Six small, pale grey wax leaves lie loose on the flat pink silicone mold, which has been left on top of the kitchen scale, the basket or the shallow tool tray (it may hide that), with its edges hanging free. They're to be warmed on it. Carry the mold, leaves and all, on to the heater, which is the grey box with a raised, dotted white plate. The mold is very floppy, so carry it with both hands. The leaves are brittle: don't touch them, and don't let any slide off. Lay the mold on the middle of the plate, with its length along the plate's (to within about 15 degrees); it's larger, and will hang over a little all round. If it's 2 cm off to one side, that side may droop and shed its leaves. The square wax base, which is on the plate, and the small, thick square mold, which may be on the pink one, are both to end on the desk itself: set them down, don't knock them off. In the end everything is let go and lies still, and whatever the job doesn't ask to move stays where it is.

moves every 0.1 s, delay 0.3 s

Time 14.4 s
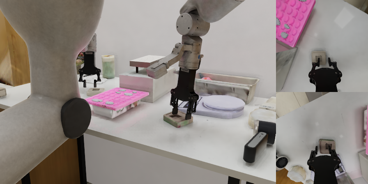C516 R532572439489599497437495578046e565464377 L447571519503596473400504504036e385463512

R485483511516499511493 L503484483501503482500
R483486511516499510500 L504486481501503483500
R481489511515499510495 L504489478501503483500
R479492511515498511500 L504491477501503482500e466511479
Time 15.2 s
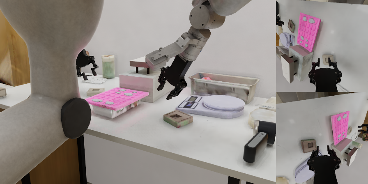C516 R519558449462584537441446560036e560464356 L451559507544586476414548514036e357464500

R478505510514497510500 L505501476500502483500
R479507510513497510500 L504503477500503484500
R486508505507498507500 L502503485500502491500
R489508503505499505500e502511509 L502505487499501492500
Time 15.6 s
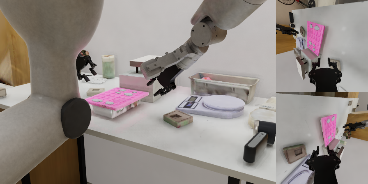C516 R510557455449567554449426544033e560466357 L453557498564573475430569519033e349466494

R491507505507499505500e502512509 L506504488500501489500
R489509502505499505500 L503507487500501491500
R493506500502499503500 L502505493500501495500
R495504500501499502500 L502505495500501496500
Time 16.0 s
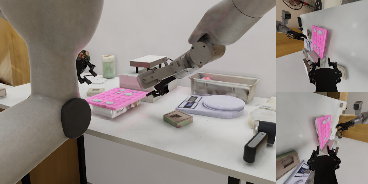C516 R505558459442553561456416531033e562469362 L455558492575560474444580522033e347468492

R497503501502499501500 L503505496501501495500
R497503501502499501500 L502506494500501495500
R497503500 L503505495500501496500
R497502500501500501500 L502504496500501497500
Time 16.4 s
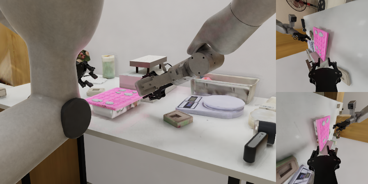C516 R503560460439548563459413527033e563471365 L457559489580553473452584523033e348470493

R498501500 L502504497500501496500
L503505498501500496500
L502504498
L500502498
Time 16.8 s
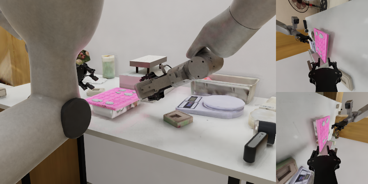C516 R503561460438546564460412525033e563472366 L458560487583548472458587524033e350471494

hold
hold
hold
R498502501 L502502499
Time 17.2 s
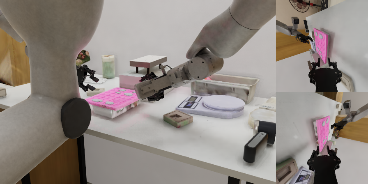C516 R502561460438546564460412525033e563472366 L459562487584546472460588525033e351473495

R497504502 L504504498
R493508504 L507508496
R491511506 L510510494
R488513507 L512512492
R487514508 L512512492
R487512507 L511511493
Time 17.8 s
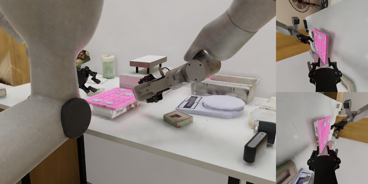C516 R501563462438546564460412525033e563474369 L461563485584546472460588525033e353474496

R488509506 L510509494
R491506505 L509507495
R492505505 L508505496
R495503504 L505503498
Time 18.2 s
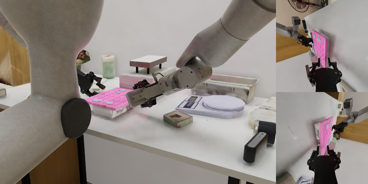C516 R496568465438546564460412525033e564478375 L465568482584546472460588525033e358477499

R496502503 L503502499
R499501502500500500466 L502502500500500500467
R500500501500500500466 L501501501500500500467
R500499500500500500479 L501500501500500500479
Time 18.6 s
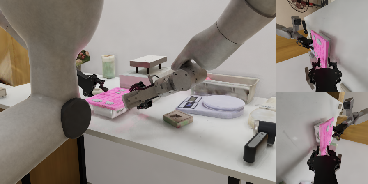C516 R493570466438546563460412525033e564480378 L468569480584546472460588525033e360479501

R501501499499500500491 L499502501500500501491
R501501499499500500491 L499502502500500501491
R501501499500500500491 L499502501500500500491
R501500499 L499500501
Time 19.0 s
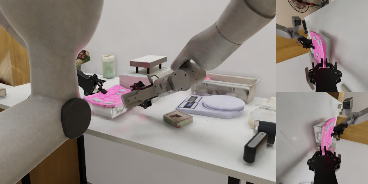C516 R493570467438546564460412524009e564480379 L469569480584545472461589525009e361480501

R501499499 L499499501
R501496500 L499496501
R500493500 L499493501
R501490501501501501491 L500489502499500499491
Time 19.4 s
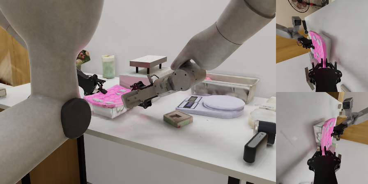C516 R493569467438545563460411524009e564480379 L469569480584545471461589525009e361479501

R502487501502501502492 L500487502499499498492
R503488502502501503492 L501487503499499497492
R504489503 L501488504499499497493
R503492502 L501490504
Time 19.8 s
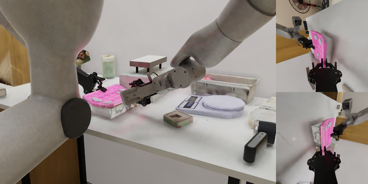C516 R492567466437545563461411524008e564479377 L468566479584545470461589524008e359478500

R503494502501501501494 L500493503499499498493
R503496502 L500496503
R503498502 L500498503
R503499502 L499499503
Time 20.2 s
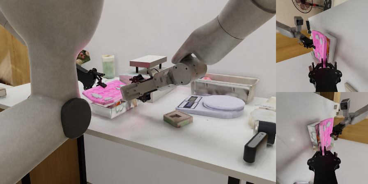C516 R492563466436542564464410523007e564478376 L469563480586542470464590523007e358477500

R503499502 L499499503
R503499502 L500499503
R503499501 L500500503
R503499501 L500500503
R503500502 L500500503
R503500502 L500500503
R503500502 L500500503
R503500502 L500500503
R503500502 L500500503
R503499502 L500500503
R503496501 L499496502
R503492501 L499492502
R503484502 L500484502
R504479502501500500494 L500479503
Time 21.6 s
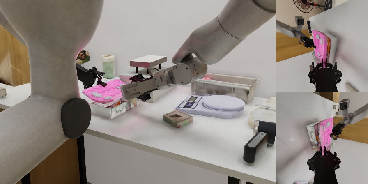C516 R492562466435541564464409523006e564477375 L469562480586541470465591522006e357477499

R505471504 L501471504
R506467505501500499494 L502466505501498500494
R509461509 L504460509
R510458512501500499494 L506458512
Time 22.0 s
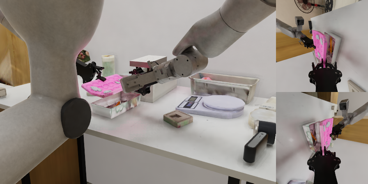C516 R492556466435541564465409523006e564474372 L468555479586541470464591522006e354474497

R514460519 L509461518501498498494
R516464523502499499494 L512464522501497499494
R519472527 L515472527
R521479530 L517478530
